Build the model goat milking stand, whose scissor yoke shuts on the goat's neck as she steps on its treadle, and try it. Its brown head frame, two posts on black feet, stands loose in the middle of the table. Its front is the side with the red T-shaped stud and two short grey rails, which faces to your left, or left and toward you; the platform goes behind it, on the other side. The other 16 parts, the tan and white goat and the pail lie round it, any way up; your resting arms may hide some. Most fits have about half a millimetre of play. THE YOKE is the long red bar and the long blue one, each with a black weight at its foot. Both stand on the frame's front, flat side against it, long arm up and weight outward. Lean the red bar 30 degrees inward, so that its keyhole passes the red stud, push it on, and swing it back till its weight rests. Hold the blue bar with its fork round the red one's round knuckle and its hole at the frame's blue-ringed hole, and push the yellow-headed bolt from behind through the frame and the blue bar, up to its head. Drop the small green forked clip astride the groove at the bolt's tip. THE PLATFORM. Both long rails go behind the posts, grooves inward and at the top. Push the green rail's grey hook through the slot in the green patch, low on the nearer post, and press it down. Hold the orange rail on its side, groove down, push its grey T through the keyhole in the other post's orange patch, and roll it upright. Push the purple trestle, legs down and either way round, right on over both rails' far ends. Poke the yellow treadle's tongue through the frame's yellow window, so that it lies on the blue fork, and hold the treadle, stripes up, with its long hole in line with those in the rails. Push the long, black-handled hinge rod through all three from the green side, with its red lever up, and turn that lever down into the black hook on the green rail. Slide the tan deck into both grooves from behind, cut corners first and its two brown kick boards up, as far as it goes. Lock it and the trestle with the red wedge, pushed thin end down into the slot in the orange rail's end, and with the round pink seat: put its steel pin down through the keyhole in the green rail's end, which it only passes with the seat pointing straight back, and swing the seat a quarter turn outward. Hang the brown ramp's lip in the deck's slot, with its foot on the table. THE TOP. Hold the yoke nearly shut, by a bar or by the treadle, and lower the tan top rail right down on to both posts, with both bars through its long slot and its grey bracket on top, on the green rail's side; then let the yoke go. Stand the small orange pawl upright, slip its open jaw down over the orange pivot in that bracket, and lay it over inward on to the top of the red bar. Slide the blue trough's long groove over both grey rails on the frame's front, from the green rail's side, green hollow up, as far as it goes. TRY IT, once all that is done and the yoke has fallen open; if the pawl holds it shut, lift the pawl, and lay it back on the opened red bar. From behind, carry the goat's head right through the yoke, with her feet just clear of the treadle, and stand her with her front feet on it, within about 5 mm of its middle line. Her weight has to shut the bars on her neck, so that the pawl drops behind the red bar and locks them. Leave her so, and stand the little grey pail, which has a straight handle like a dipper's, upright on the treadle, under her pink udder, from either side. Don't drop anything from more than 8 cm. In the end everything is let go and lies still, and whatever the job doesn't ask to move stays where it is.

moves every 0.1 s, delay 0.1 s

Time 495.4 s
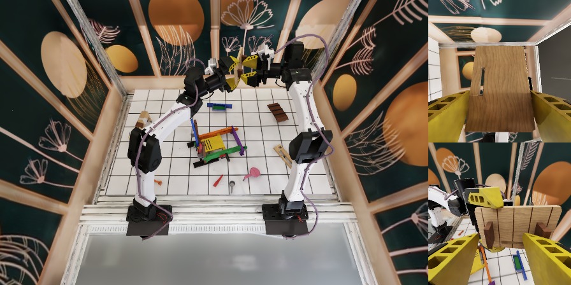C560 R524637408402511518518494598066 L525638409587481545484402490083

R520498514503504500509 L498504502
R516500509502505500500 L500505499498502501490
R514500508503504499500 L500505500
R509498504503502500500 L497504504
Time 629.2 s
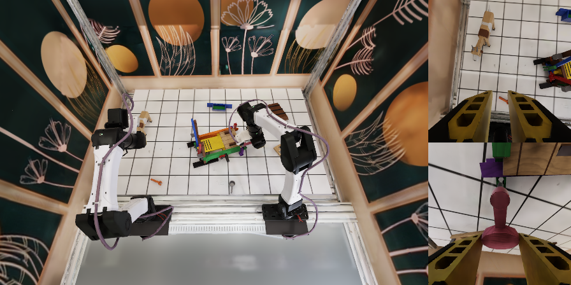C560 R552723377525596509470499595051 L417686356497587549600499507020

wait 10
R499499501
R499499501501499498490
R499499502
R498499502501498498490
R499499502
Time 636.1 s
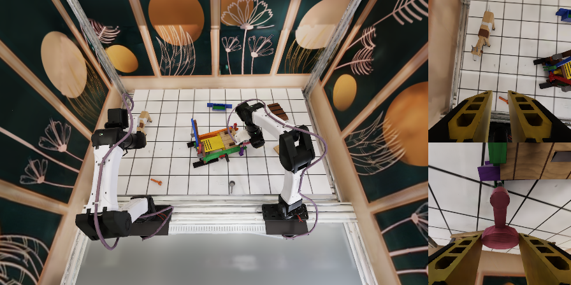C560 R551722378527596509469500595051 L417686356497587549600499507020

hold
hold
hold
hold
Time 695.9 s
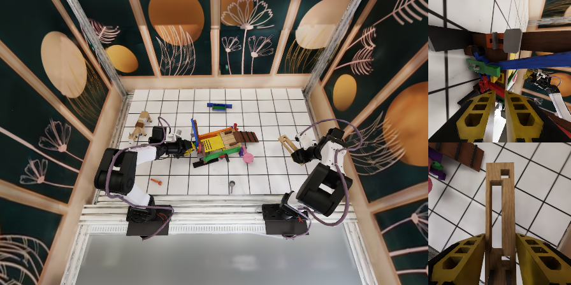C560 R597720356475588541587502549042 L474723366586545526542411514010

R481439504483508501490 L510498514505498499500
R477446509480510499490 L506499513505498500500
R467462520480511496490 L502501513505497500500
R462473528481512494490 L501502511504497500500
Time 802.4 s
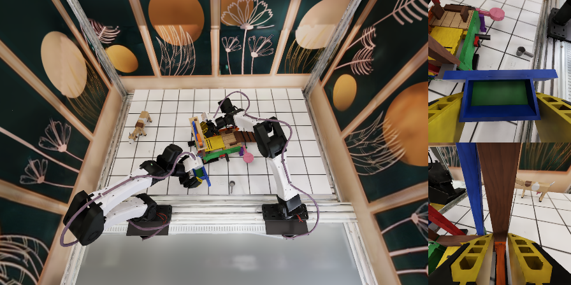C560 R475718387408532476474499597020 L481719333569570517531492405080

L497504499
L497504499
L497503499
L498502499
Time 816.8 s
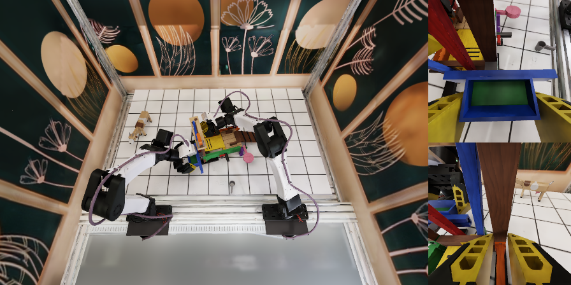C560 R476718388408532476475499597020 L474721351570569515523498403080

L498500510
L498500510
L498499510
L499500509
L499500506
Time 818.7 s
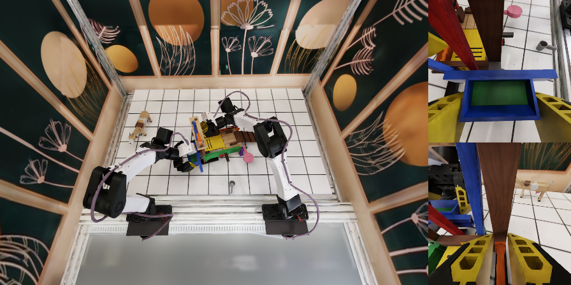C560 R476718388408532476475499597020 L474721353570570515522498403080

L501500503501499501490
L501501502
L501502501
L500501501
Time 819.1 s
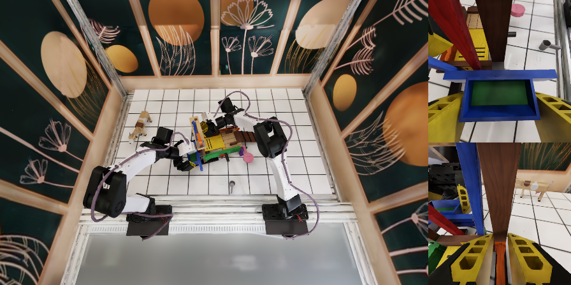C560 R476718388408532476475499597020 L473720354569570516523500403080

L500501501499500500490
L500500502
L499499504
L499499505
L499500507
L500501507
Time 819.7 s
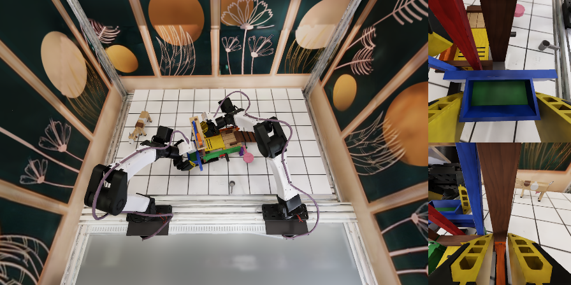C560 R476718388408532476475499597020 L473720354569571514523498403080

L500501507
L499501507
L498500508
L498500509
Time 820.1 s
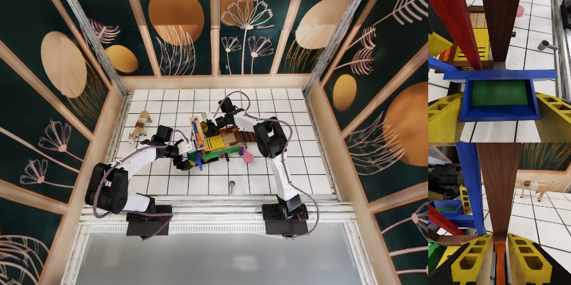C560 R476718388408532476475499597020 L473720354570570513522497402080

L498500510
L499500508
L499500507
L499500506
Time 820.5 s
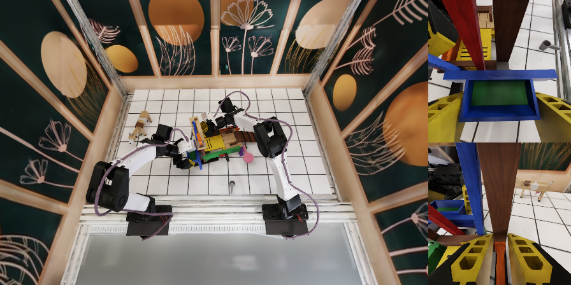C560 R476718388408532476475499597020 L473720356570570513522497402080

L499500506
L499500506
L499500505
L499500505
L499500505
L499500505
L499500505
L499500505
L499500505
L499500505
L499499502
L498499499
L498499501
L498499503502498501490
L498500504
L498500505
L497500505
L496500506
L496499508
L495498508
L496499506
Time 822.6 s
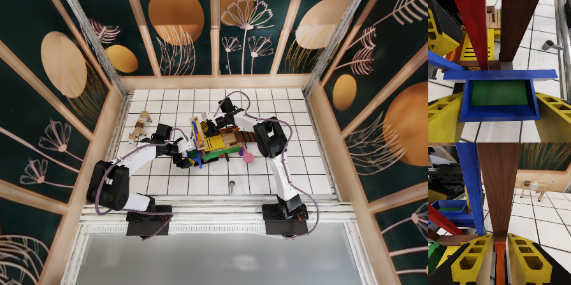C560 R476718388408532476475499597020 L472720357569571515523499403080

L497499505
L498501503
L499502503
L498501503
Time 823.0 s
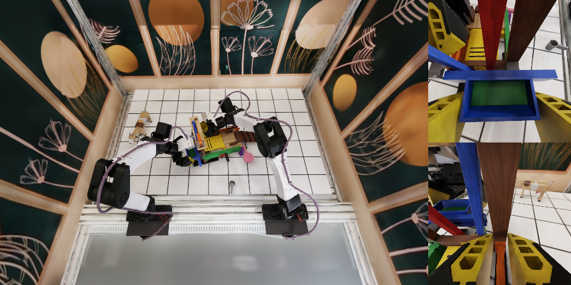C560 R476718388408532476475499597020 L472720359569571516523499403080

L498500503
L497500505
L497499507
L497499506
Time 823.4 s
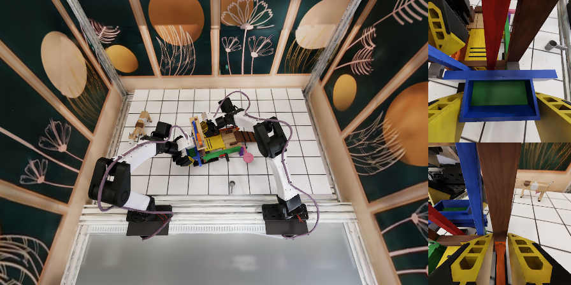C560 R476718388408532476475499597020 L472720360569570515523498403080

L498500503
hold
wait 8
L498500502
L498500502
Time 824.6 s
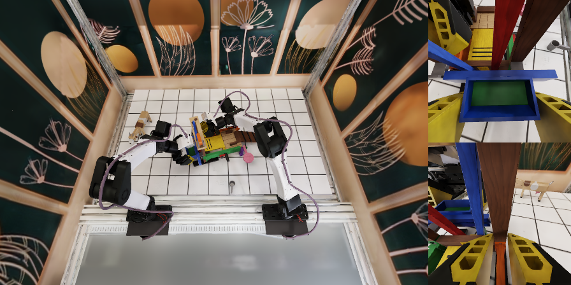C560 R476718388408532476475499597020 L471720361569571516523499403080

L498500503
L498500504
L498500504
L499501502
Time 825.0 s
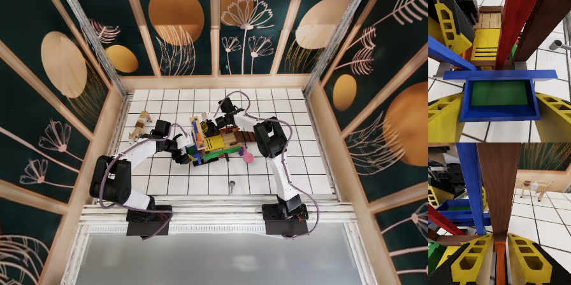C560 R476718388408532476475499597020 L471720362569571517524500403080

L499501501
L499501501
hold
L499501501
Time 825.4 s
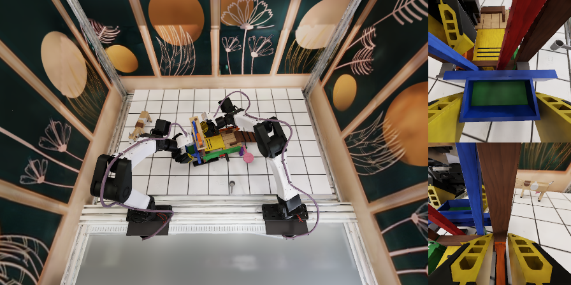C560 R476718388408532476475499597020 L471720364569571517524500403080

L499501500498500500490
hold
hold
L499501501498500500490
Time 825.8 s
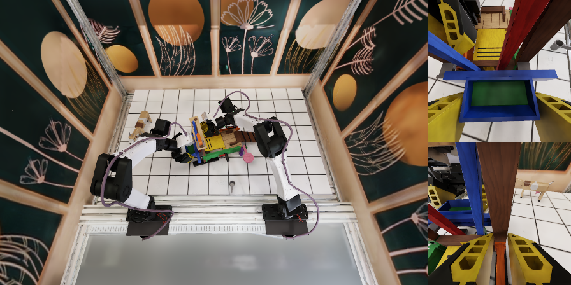C560 R476718388408532476475499597020 L471720364569571516523500403080

hold
hold
hold
hold
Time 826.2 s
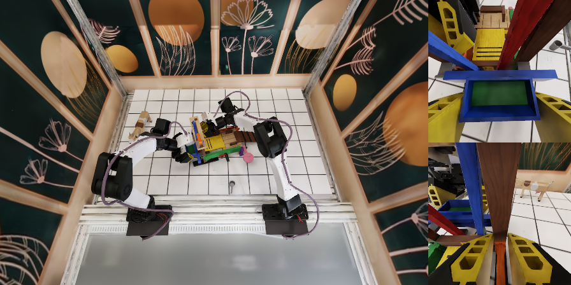C560 R476718388408532476475499597020 L471720364569571515523498403080

hold
L498500501
L498500502
L498500504
L498500505
L498501505
L499501503
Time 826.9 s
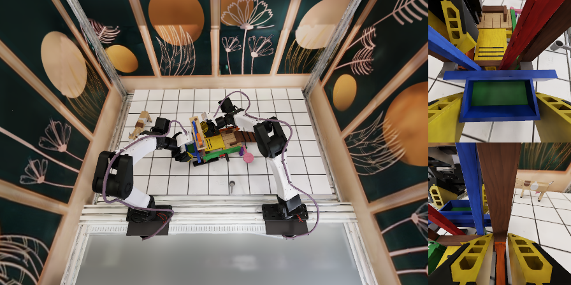C560 R476718388408532476475499597020 L470720365569571515523498403080

L498501503
L498500503
L497500504
L497499504
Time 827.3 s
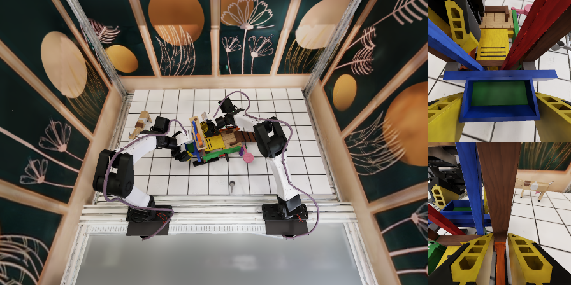C560 R476718388408532476475499597020 L470720366569570515523498403080

L498500504
L498500504
L498501504
L498501504
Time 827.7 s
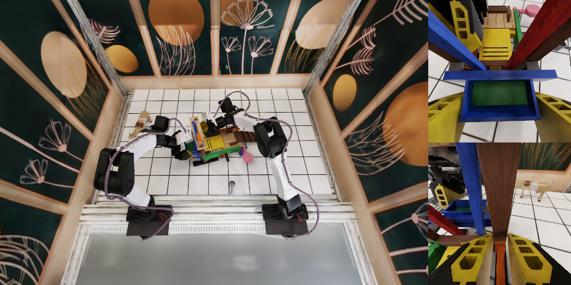C560 R476718388408532476475499597020 L470720367569570515523498403080

L498501503
L498500503
L498500504
L498500504
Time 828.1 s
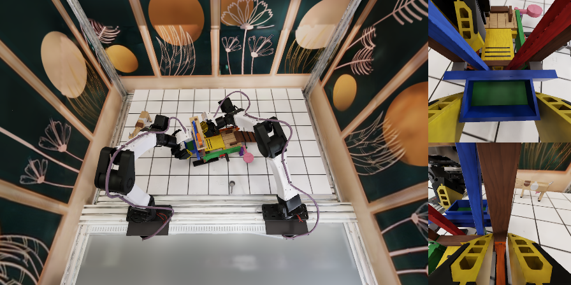C560 R476718388408532476475499597020 L469720369569570515523498403080

L498500503
L498500502
L498500502
L498500502
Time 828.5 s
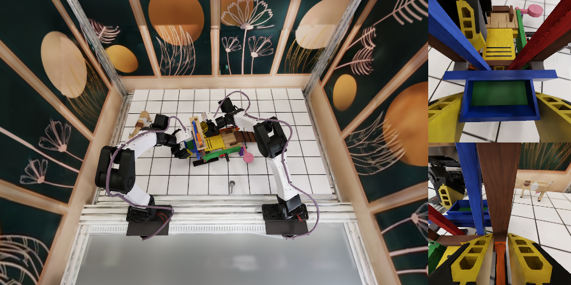C560 R476718388408532476475499597020 L469720369569571514523497403080

L499500502
L499500502
L498500502
L499500501
L499500501
L499500502
L499500502
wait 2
L499500502
L498500502
L498500503
L498500503
L499500503
L499500503
L499500503
L499500503
L499500502
L499500502
L499500502
L499500502
L499500502
L499500502
L499500502
L499500502
L499500502
L499500502
L499500502
L500500500
L501499499499500500490
L501500498499500500514
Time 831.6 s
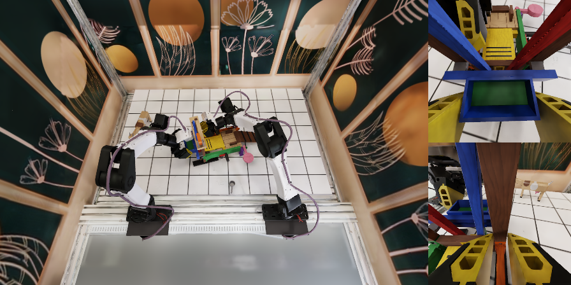C560 R476718388408532477475499597020 L469720369569571514522497403080

L501500496499501500513
L497497493498501500511
L500491486497504498500
L496485483497504497500
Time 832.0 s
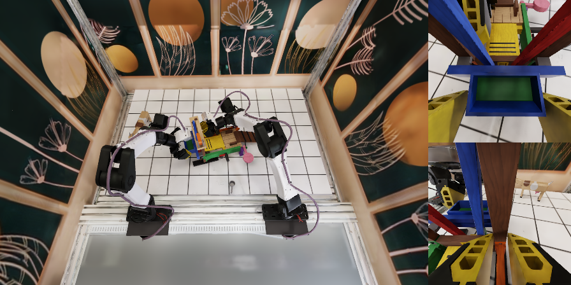C560 R476718388408532477475499597020 L467722370567573516525498403093

L494479482497505496500
L493472487500505496500
L494465492504504495500
L504468489503505493500
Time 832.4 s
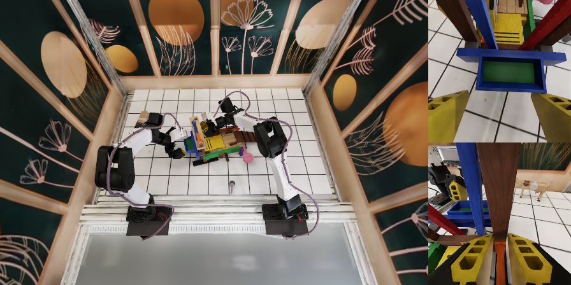C560 R476718388408532477475499597020 L460721370564576515528496404092

L515476479500508492500
L521484474497509491500
L521486475496508491500
L521486476496508491500
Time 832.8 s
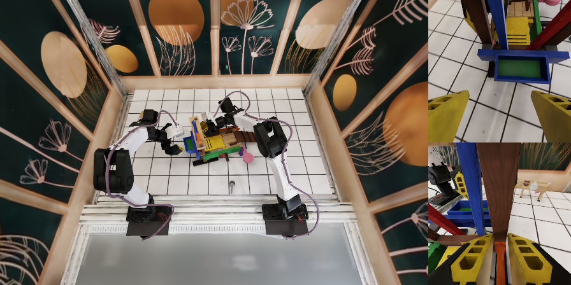C560 R476718388408532477475499597020 L456717374562576522530503405092

L521486476497508491500
L519487479497507491500
L518490482497506491500
L515495486496505492500
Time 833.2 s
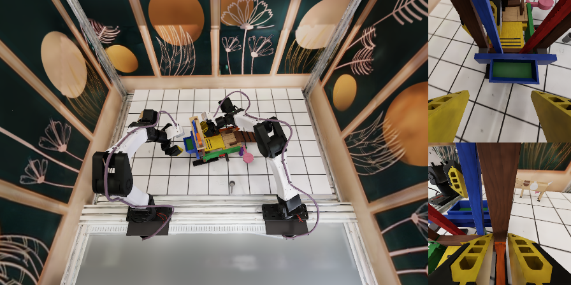C560 R476718388408532477475499597020 L458714371563575520527503404092

L510499490496503494500
L506500493497502496500
L503501496498501497500
L502502498
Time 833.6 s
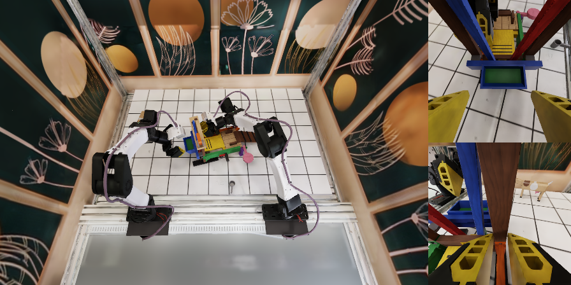C560 R476718388408532477475499597020 L461712369568572516524499403092

L500502499
L499502501
L499501502
L499501502
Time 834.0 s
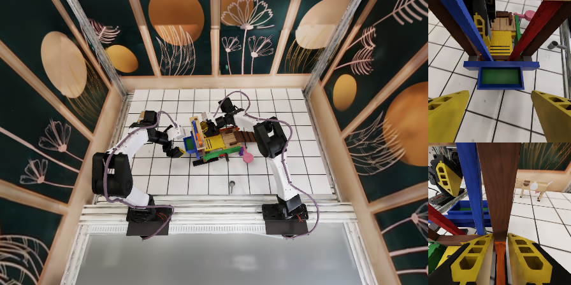C560 R476718388408532477475499597020 L461713368569571515524497403092

L499501502
L499501502
L499501502
L499501501
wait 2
R500500500500500500515
R500500500500500500515
R500500500500500500513
R499499504
R498499506503501501500
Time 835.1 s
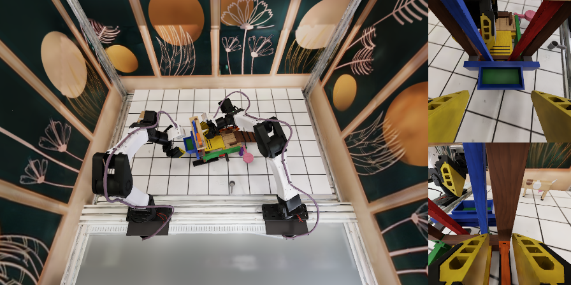C560 R476719386409532474474502596033 L461713368569571515524497403092

R498499506
R499499504
R499499504
R503499504502501500500
R506498504
R510498503501500500500
R514498501500499499500
R523491507500500500500
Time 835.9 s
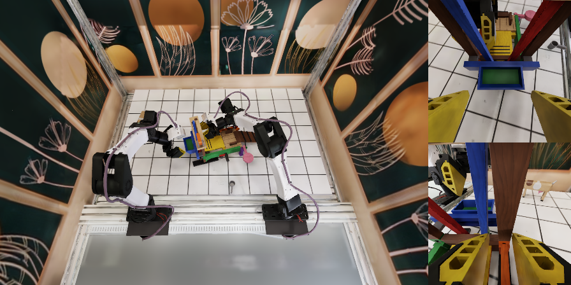C560 R476719386409532474473500596034 L461713368569571515524497403092

R533485515499502500500
R530485515498503500500
R522487513
R510489506
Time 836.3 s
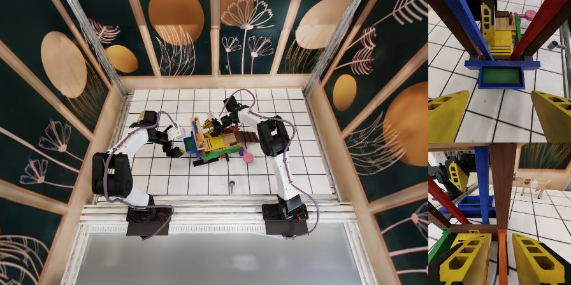C560 R483718389409533475474501597034 L461713368569571515524497403092

R504488503
R502488504
R502488505
R501488504
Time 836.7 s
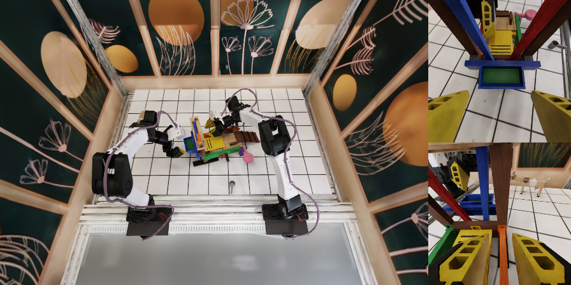C560 R485718389409533475474502597034 L461713368569571515524498403092

R501491503
R501494502
R501494502
R501495502
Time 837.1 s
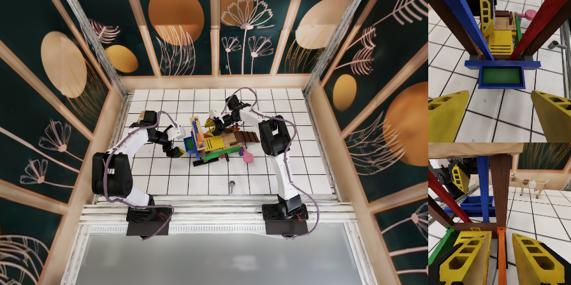C560 R485716390409532475474501597034 L461713368569571515524498403092

R501496501
R501496501
R501496501
R501496501
R501497501
R501498501
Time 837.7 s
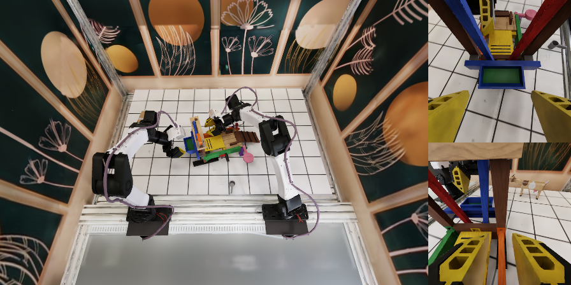C560 R484716390409532475474501597034 L461713368569571515524497403092

hold
hold
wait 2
R514497491499499497500 L490500507494493504500
R528492481498498495500 L479499513488486508500
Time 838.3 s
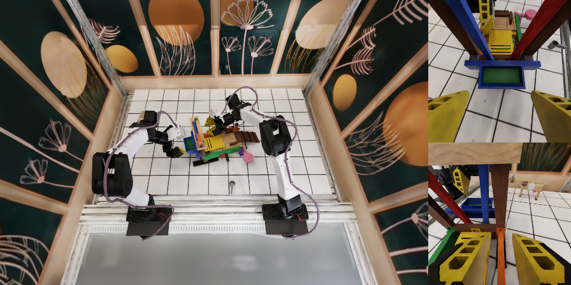C560 R485715390409532476474500597034 L461713368569571515524497403092

R543481467495499488507 L464491529484477512493
R552475455492500481507 L452481543484470514493
R543478442490503471513 L443476547484466515489
R532486434488505463510 L439478543484464514492
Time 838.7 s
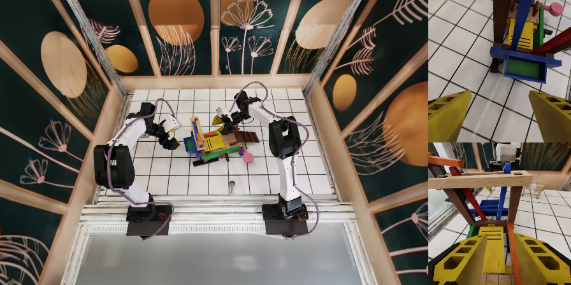C560 R496704383411539476475502597043 L451711379557580518543490410084

R516496430492510458514 L434483535483463514488
R502501430496514457509 L431485531483462514492
R495497433502524462508 L427488527485461514492
R494489443508535468500 L425490525486461514500
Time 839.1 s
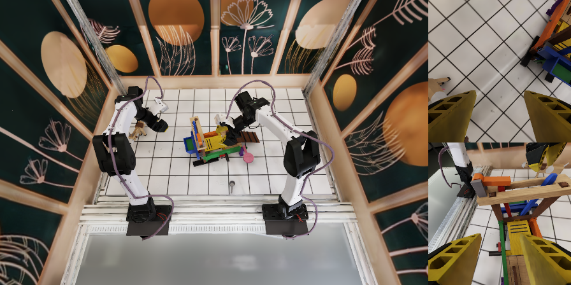C560 R500694360426564481483510598059 L431706395537589525573488432070

R495481456511545484500 L423497524489461513500
R492474468514553498500 L422503526492462513500
R481495481510548509500 L435516523495468511500
R467513492506541516500 L447525521498474509500
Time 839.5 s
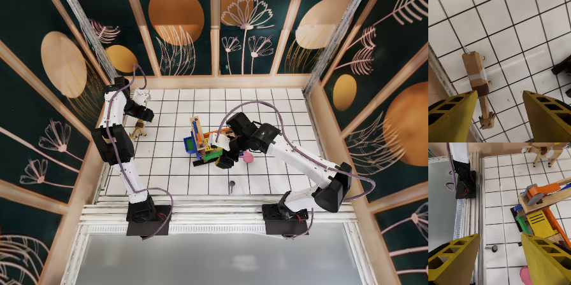C560 R499685334435576507512501599062 L407707405517595526593494464067

R470534503503527509500 L470527512498484506500
R478541505502515501500 L485524509500491503500
R484521511504509501500 L492515506501495502500
R485511513505506501500 L493508506501496502500
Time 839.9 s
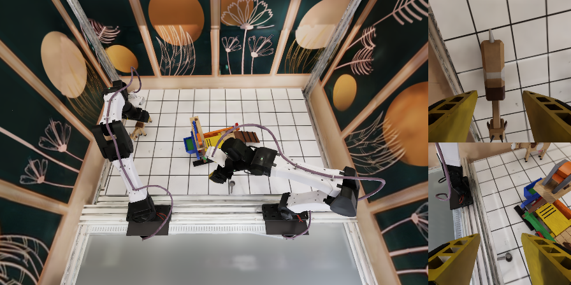C560 R496695327435574518531503595062 L399716406510597522597496477067

R487507512505505501500 L493501508503497502500
R488507511504505501500 L493499508503497502500
R489508511504504500500 L493499507503497502500
R489509510504504500500 L493499506502497502500
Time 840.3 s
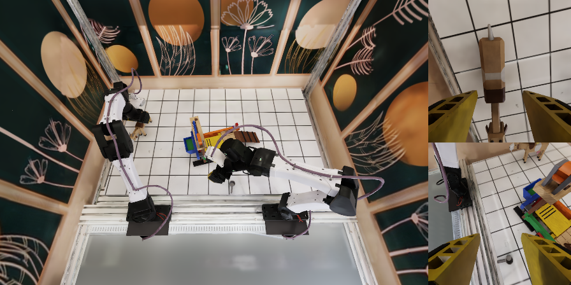C560 R494695328435573520532503595062 L399717406510597522597496478067

R491507509504504500500 L494500505502497502500
R494503506504503501500 L495500504
R497499505503502501500 L496499503
R498498504 L498500501
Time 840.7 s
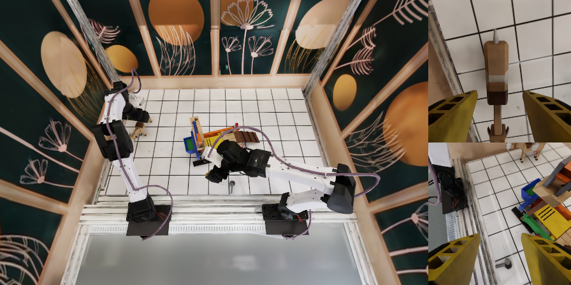C560 R492697330436573523535500594062 L398717407508597524598497480067

hold
hold
hold
hold
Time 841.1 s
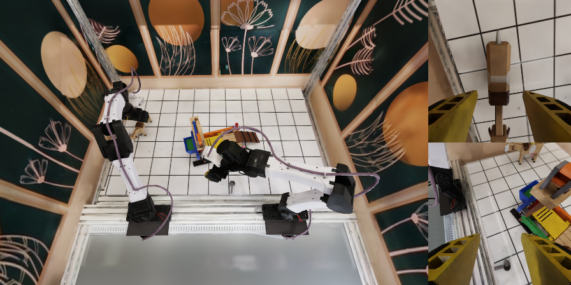C560 R492697331436572525535499593062 L397717408507597524598498480067

hold
L499505506502500501500
L497511512504500501500
L498518511503499501500
L500524508
L501521503
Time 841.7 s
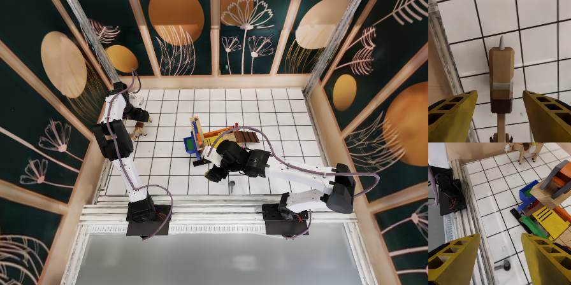C560 R492697331436572525535499593062 L396719410506596527598499481067

L502515502499500500500
L503510502
L503509503
L503508502
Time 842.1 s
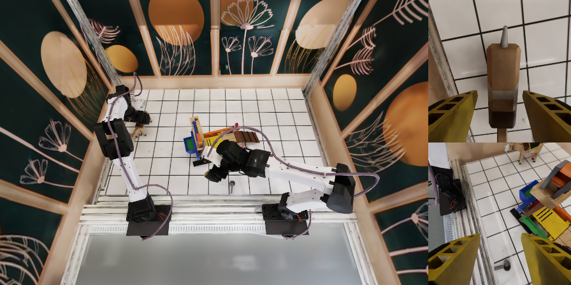C560 R492697331436572525535499593062 L396725410506596526598499482067

L503508500
L503507498
L503506498
L503504499
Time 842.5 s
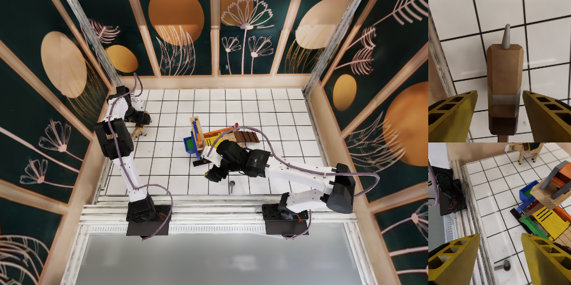C560 R492697331436572525535499593062 L396726411506596526598499482067

L503503499
L503503499
R501501499 L503503498
R501501499 L502502499
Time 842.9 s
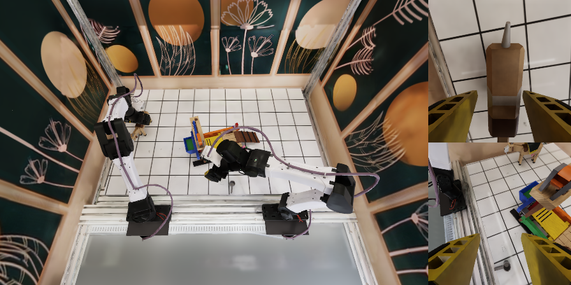C560 R492697331435572525536499593062 L396727411506596526598499482067

hold
hold
hold
L501499500500501500460
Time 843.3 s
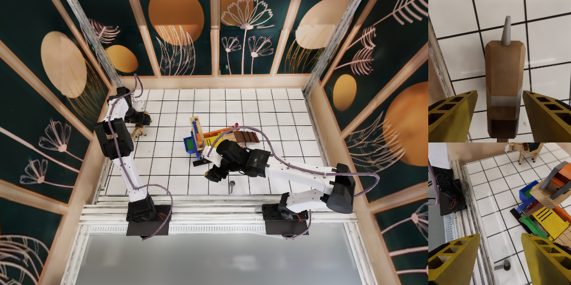C560 R492697331436573525535499593062 L396728410506596526598499482067

L501499500500501500460
L501499500500501500460
L500499500499500500461
L500499500499500500461
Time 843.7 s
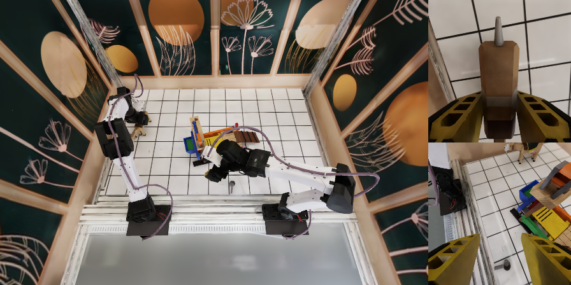C560 R492697331436573525535499593062 L396728410506596526598499482040

L500499500500500500461
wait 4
L501494496498500499490
L502489492496500499490
L501478497498500499490
L500468501501500500490
L499470503
